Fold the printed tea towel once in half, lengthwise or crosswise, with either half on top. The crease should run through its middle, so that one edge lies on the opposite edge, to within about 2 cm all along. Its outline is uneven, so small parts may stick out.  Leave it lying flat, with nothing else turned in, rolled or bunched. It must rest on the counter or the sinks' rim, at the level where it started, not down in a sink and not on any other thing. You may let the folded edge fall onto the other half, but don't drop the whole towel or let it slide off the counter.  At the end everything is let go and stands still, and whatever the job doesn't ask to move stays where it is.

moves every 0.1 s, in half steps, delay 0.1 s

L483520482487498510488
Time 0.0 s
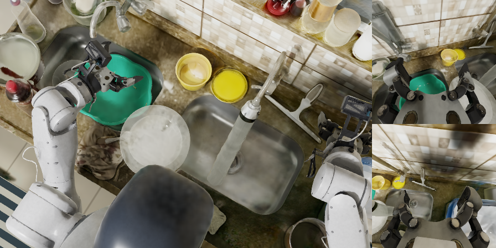C574 R595774327531558575592500462121e589783218 L459799380572523565567501426121e408829274

L467538463475494517488
L459540457472492520481
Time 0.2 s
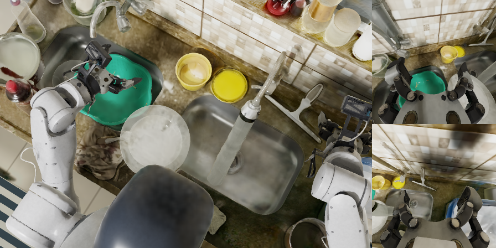C574 R595774327531558575592500462121e589783218 L457802377570531564568498426114e407829274

L459542457472494520487e429484492
L474522475485496513492e426482496
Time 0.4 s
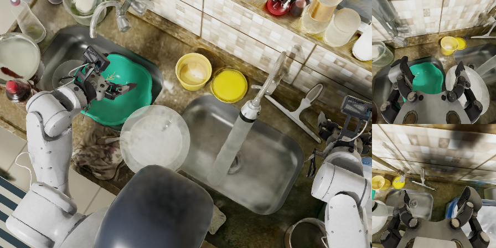C574 R595774327531558575592500462121e589783218 L453806373566542562570495429102e402828273

L473530474484498516487
L468540461475496517488
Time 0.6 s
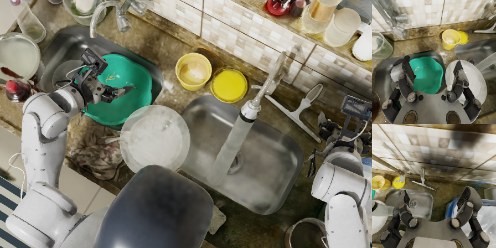C574 R595774327531558575592500462121e589783218 L450809370563550560571495430096e395826272

L461544456471494521481e430470499
L461540456471494521487e416462502
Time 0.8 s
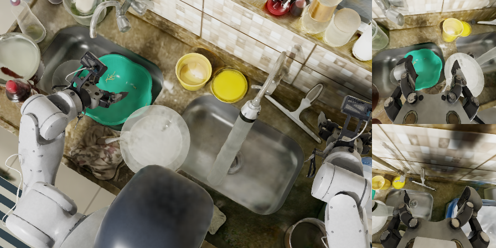C574 R595774327531558575592500462121e589783218 L446813366558559556573492432085e391825272

L475528473483498514492
L476526474485498513487
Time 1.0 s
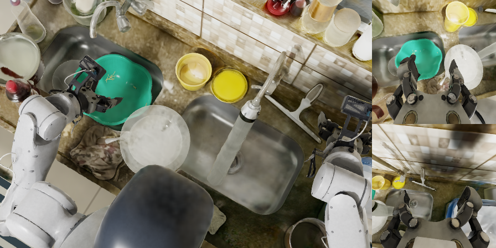C574 R595774327531558575592500462121e589783218 L443817362553568551575491435076e383821273

L465538463476494518488e421448503
L459544457471494521481e398424507
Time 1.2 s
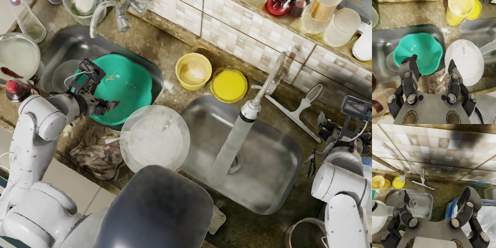C574 R595774327531558575592500462121e589783218 L440820359549574546577489437068e378818273

L455548454470496524487
L455546457472494523481
